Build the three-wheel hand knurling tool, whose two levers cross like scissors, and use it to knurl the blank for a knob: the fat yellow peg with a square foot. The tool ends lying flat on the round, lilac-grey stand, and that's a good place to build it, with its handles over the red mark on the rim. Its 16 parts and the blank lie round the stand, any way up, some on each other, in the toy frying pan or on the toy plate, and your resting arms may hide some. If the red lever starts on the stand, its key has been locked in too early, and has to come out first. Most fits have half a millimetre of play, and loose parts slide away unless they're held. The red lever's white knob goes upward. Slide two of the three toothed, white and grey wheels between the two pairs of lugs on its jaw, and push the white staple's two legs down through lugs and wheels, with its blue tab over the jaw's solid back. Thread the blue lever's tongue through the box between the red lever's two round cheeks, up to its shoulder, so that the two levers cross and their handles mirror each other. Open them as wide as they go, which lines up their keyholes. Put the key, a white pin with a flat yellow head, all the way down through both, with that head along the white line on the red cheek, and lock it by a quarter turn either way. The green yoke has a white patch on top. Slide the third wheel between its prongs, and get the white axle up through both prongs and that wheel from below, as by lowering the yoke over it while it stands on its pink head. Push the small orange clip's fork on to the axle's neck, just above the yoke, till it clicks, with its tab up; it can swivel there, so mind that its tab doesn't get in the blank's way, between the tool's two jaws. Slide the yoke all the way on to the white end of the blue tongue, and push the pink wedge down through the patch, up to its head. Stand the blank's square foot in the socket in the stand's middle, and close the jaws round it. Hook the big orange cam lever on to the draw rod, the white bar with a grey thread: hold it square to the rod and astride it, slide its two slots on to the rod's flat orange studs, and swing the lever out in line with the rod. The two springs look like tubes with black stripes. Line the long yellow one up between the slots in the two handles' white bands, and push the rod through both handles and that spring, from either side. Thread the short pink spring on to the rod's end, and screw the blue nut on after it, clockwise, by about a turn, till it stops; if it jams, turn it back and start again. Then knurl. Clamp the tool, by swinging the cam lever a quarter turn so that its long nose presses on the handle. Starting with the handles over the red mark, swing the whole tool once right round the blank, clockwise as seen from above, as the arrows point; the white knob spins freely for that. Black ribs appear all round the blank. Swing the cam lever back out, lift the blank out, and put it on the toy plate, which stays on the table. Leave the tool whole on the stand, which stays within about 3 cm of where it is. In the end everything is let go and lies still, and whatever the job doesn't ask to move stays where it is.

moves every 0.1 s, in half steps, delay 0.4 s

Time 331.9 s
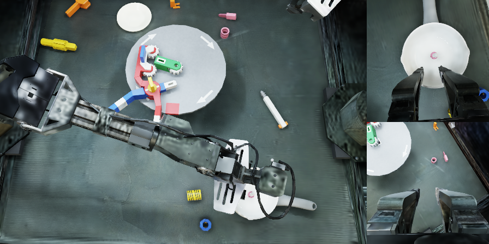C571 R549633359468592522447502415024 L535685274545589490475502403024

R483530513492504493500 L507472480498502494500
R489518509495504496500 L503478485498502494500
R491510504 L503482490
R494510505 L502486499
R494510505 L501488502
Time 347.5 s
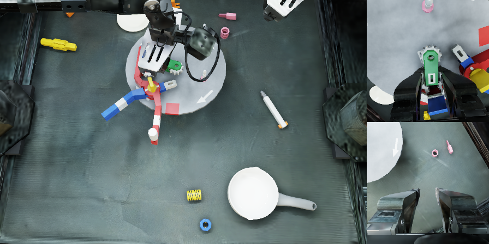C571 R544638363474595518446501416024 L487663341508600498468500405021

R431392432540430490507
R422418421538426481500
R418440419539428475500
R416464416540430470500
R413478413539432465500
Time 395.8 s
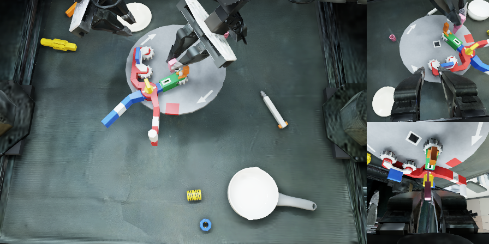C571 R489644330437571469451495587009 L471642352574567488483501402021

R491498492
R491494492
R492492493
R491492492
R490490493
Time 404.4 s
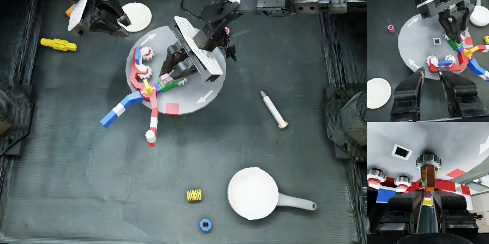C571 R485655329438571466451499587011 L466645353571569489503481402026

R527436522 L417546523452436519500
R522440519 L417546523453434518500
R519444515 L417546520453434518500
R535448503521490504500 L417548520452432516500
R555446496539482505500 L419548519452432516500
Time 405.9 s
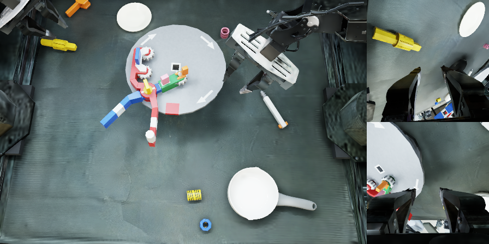C571 R529657324460592495415466540037 L416672371551586497573458554034

R581570491545430476500 L444530510456442506500
R568568493542434473500 L456524508462450506500
R543560500534448472500 L476514501477472503500
R524554505528460471500 L487506500491490502500
R512534506517478482500 L494502499
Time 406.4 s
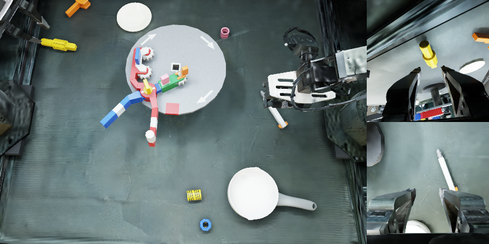C571 R553673320474596514405477480037 L402680374549587492533490594034

R505514504508490491500 L496502498
L498502497
L496502498
hold
hold
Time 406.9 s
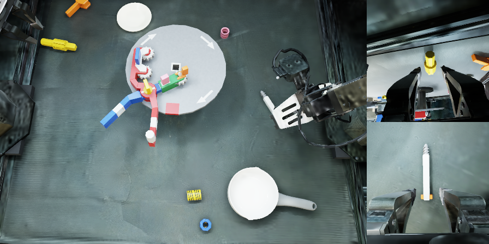C571 R560683320485596525411498454037 L399682374549587490522499598034

R496498498
hold
hold
hold
hold
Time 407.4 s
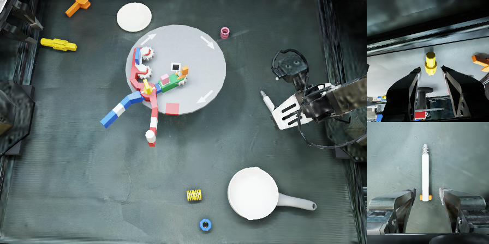C571 R560683321485596526412499453037 L399682374549587490521500598034

R496498498
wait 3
R498516507 L508514501498498501500
R496530511 L517528502
R495536514 L522534499
R502536516500502500500 L524534492497500500500
R505536516 L521532489
R507534515 L519532488
R509524511 L515522486
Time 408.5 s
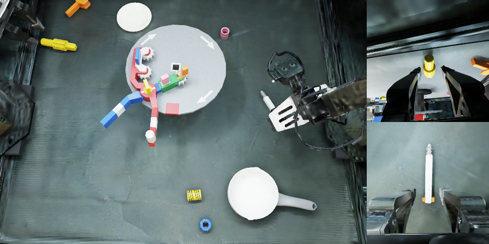C571 R558686321484595525413498452037 L400685376548587490519500598034

R510512510 L509512488
R513506507 L507506487
R512506506 L505504486
R512506506 L505504486
R512506506 L506504488
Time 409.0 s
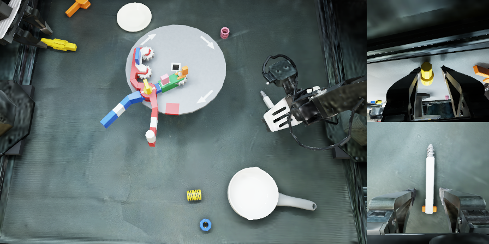C571 R557691322484595525413498451037 L403690376549587491518500598034

R510504507 L506502491
R508502504 L502502493
R504502502
R504502502
hold
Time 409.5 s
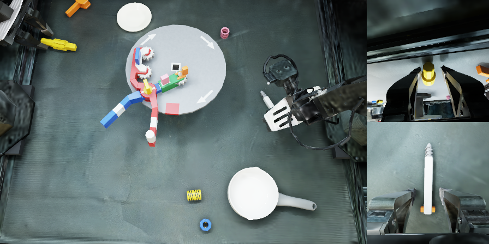C571 R557692323484595525412498452037 L403690375549587490519501598034

R504502502
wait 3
R504502502
R504502502
hold
R503502500500500500462 L500500500500500500466
R501500502500500500462 L500500503502500499466
R503500500500500500477 L500500500500500500480
R503500500502500499488 L500500500500498500483
R503500500500498500488 L500500500500500500483
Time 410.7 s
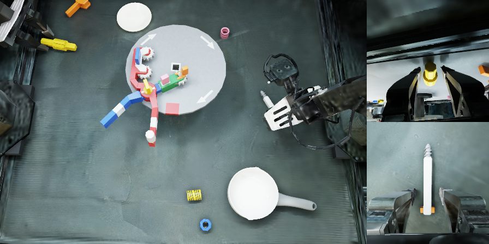C571 R557692323484595525412497452024 L403690374549587489519501598020

R500502500500500500488 L500498500500500500483
R500502500 L500500500
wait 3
R499480498 L500480500
R500462500 L500460500
R487444493500492500490 L500442503507502500490
R467430483498486504490 L500434507513502500490
R427428458498474507490 L506416508536510500490
R396432433498466507490 L510400507556516500490
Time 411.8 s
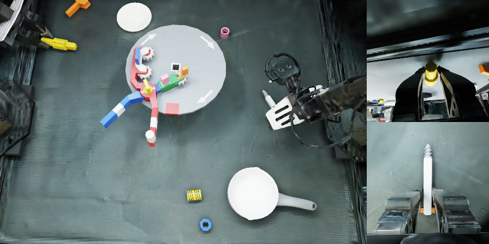C571 R560690324486596526412500453012 L404688373549587489519502598018

R373442413498458507490 L524392499570528499490
R365450407498456507490 L535394493574534498490
R363460403498454507490 L547398489576542497490
R361464400498456507490 L553400487574546498490
R359470399498456507490 L559404485573550500490
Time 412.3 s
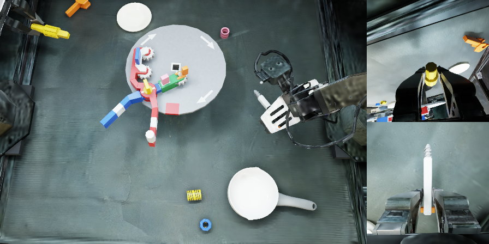C571 R547679316483596523422501437012 L405669374549587511528473592018

R360472396498456507490 L567408482570554499490
R361478397496456508490 L575410480566558500490
R363480396496456508490 L581412478563560500490
R361484395496456508490 L587410479564562499490
R362488392494456509490 L594408478564564499490
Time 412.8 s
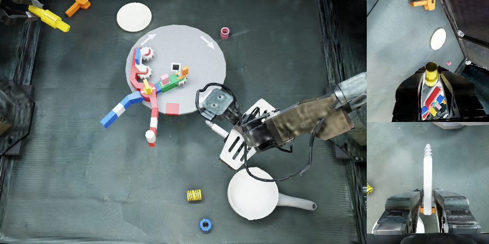C571 R520675297478596516446502416012 L417647370559572537554431547018

R374500398494460509490 L600412476563564497490
R384508408494462509490 L608416473562564498490
R408514422494466509490 L615424470560564497490
R427518435494472509490 L621428468562562495490
R452512451493482510490 L627438466564560494490
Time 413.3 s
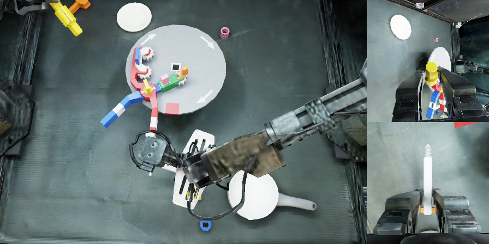C571 R494679279475596508476502403012 L436630362577555533562424480018

R468504464494488512490 L635446462564558494490
R476494468494492512490 L641464460566556495490
R479490473494494512490 L644476458566554495490
R483494475496494511490 L640508459562548498490
R487500477496496508490 L631536460558542501490
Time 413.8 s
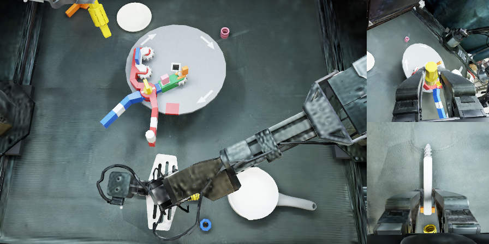C571 R483691271475597503492501400012 L462618352590543513536449422018

R494500479498496507490 L599558472545530506490
R497498480 L574570481530520510490
R498496481 L546564495519512511490
R500498480 L530554500512508509490
R498498481 L520540503506504505490
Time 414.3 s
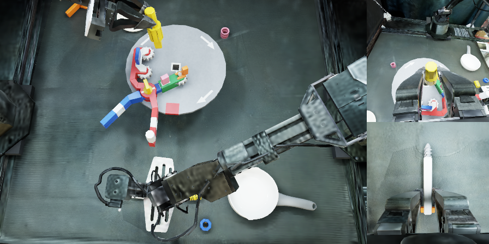C571 R480692269471596501493499400012 L489625341590543497501492400018

R499496483 L514526505504502502490
R499498483 L510522503
R499496483 L506522501
R499496483 L504512502
R501498482 L506502501
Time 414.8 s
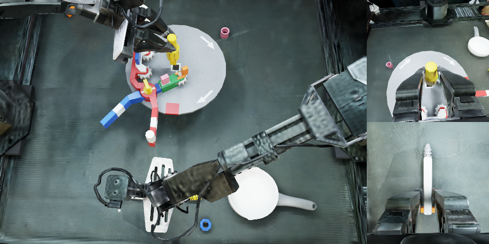C571 R480692269470595501494499400012 L495639340586550495495499400018

R502498483 L507494502
R499494483 L506496501
R499496483 L504494502
R499498483 L506494501
R499496483 L504496502
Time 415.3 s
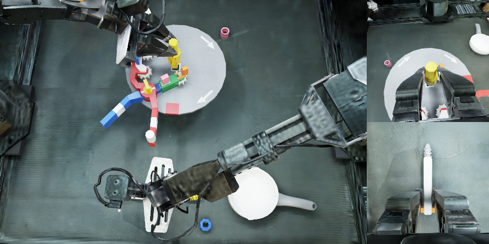C571 R480692269470595501494499400012 L495642341586551495495499400018

R499496483 L503494500
R499496483 L503496500
R502498483 L504494502
R499496483 L503496500
R499498483 L503496500
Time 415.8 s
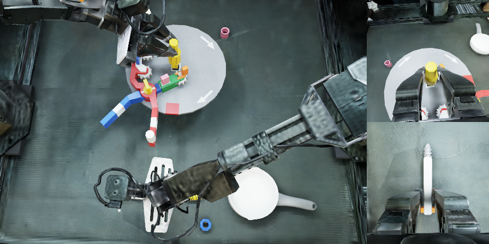C571 R480692269470595501494499400012 L495642341586551495495500400018

R499496483 L503496500
R502498483
R499498483
R499496483
R499496483
R500498490 L498504501
R500496497 L498508501500502503490
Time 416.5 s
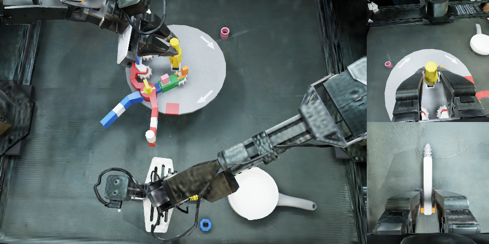C571 R480692269470595501494499400012 L495642341586550495494500400018

R502496499498498501520 L500512503
R501498494498498501520 L498514504
R508474494500498500515 L499512506497500502490
R519450488 L498514507
R522428486503488500500 L498516507498498504490
R517410479505480504500 L499514508
R501382484515456506505 L499512506
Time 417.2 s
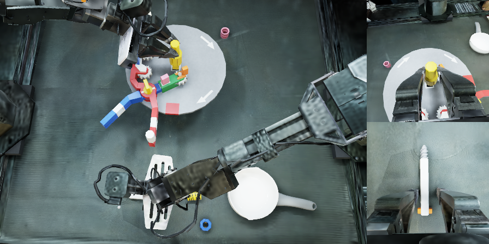C571 R479692271470595501493499400030 L496643340586551494493500400018

R490364493523438507505 L498510504
R483350501529428508500 L496512505
R481342505529428508500 L496512505
R480340510529428505500 L497512502
R481340515530428503500 L495512504
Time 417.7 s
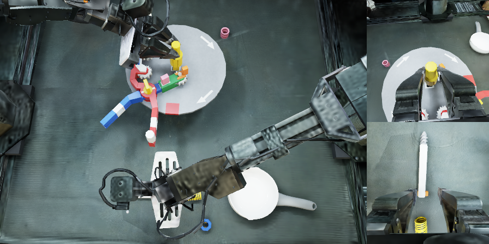C571 R486684274478597508516512402034 L496644340586551494494499400018

R484346522532430498500 L497510502
R487348530533432497500 L497510502
R489362541533436490500 L497508502
R489372549532438486500 L495506504
R492404562530446477500 L496506505
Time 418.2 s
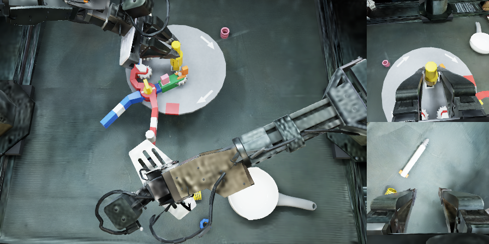C571 R484662281479595521569530434035 L496644340586551494494499400018

R493438573530454470500 L498506504
R495472566522468473500 L497506502
R496488554516480478500 L497506502
R495494536509488486500 L498504504
R493498528506492488500 L498504504
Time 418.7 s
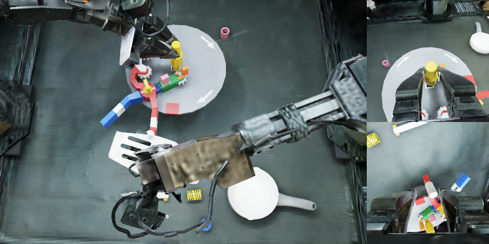C571 R484647294486592538596521483035 L496644340586551494494499400018

R494500522504494492500 L497506502
R493500520504496495500 L498504504
R493498518502498496500 L498504504
R492500516500498497500 L498504504
R492486509 L498504504
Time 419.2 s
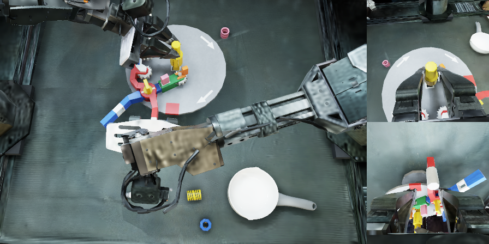C571 R484653304500589546600502494035 L496644340586551494494499400018

R491476502498498507500 L497506502
R490468497499498508500 L498504504
R492468496499498508500 L498504504
R491468494499498508500 L498504501
R491468492497496510500 L498504504
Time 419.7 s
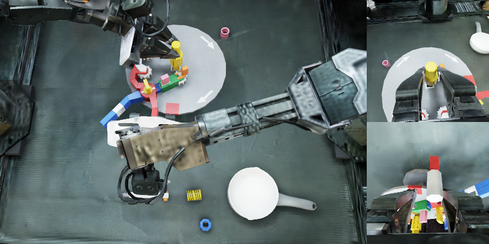C571 R485658308507587548600496494035 L496644340586551494494499400018

R492470493498498507500 L497506502
R495474494498498507500 L497506502
R496478495498500507500 L498504504
R499484496 L498504501
R500492497 L498504504
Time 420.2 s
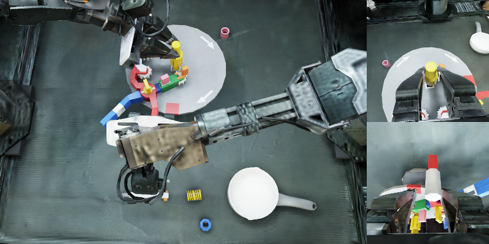C571 R484657308505587548600497495035 L496644340586551494494499400018

R500498497 L498504504
L498504504
L498504504
L498504504
L497506502
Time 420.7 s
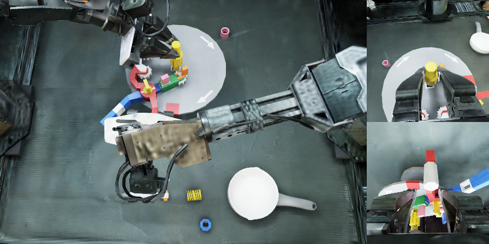C571 R483655308503588548600499495035 L496644340586551494494499400018

L498504504
R498512507 L497498502
R496528511 L497492502502500499490
R496536518 L496484498501498494490
R499538521 L495478496501498492490
R501534527 L496476498502498493490
R502532529 L498478497
R504522525 L500478497
R503510518 L499478498
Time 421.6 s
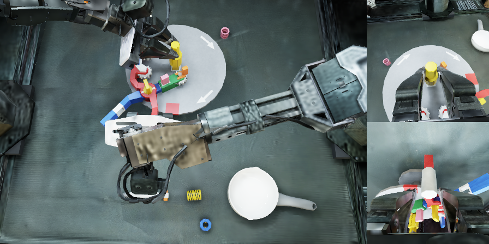C571 R482658308502588547600500497035 L496646341585552495494500400018

R501504514 L500478497
R501504512 L502476499
R501504512 L502480499
R501504512 L500490497
R501504512 L502494496
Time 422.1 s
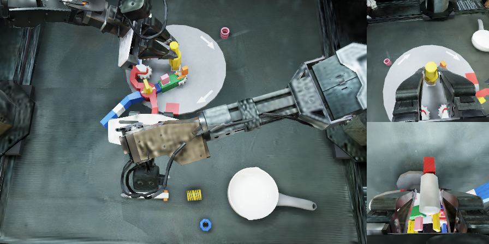C571 R483662311502588547600499497035 L495645341586552495494501400018

R502502509 L502494499
R501502504 L502496499
L502498496
hold
hold
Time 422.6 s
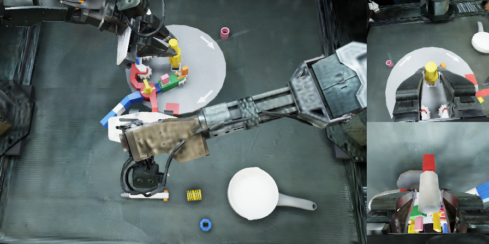C571 R483663312503588547600499495035 L495643341586550496495502400018

hold
L500504497
L500506497
L500512497
L498516497
L498520497
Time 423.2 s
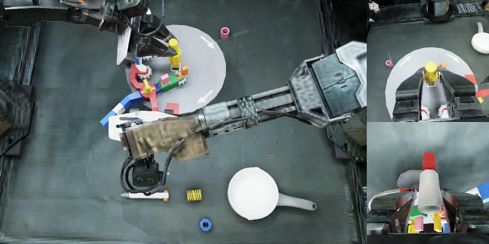C571 R483663312503588547600499495035 L495643341587550496495501400018

L498524497
L499520498
L498518497
L498516497
L498516497
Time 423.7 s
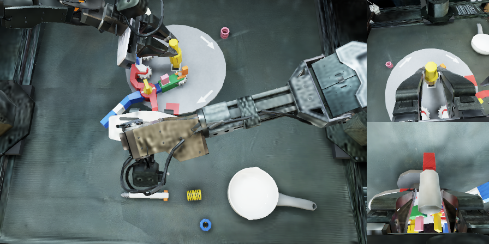C571 R483663312503588547600499495035 L495643341587549496495501400018

L499516498
L498514497
L499510498
L500506500
L500504500
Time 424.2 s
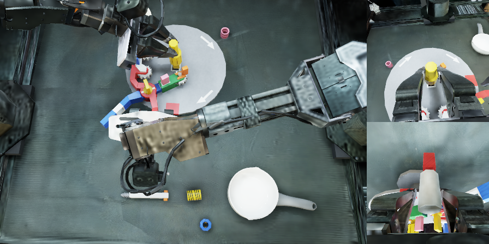C571 R483663312503588547600499495035 L495644341587549496495501400018

hold
hold
hold
hold
hold
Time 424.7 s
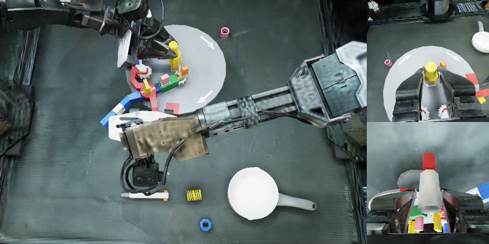C571 R483663312503588547600499495035 L495645341587550496495501400018

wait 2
R499500498502498499465 L500510500
R500500500500498500465 L500518500500500503490
R497500500500498500479 L501520502
R499500498500500500489 L501520502501500504490
R500500503500500500489 L501514502501498504490
R499500498500500500489 L500514500
L500512500
L500506500
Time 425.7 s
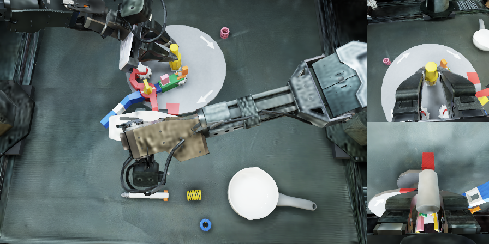C571 R483663312503588547600499495012 L495648341586551496495501400018

hold
hold
hold
hold
hold
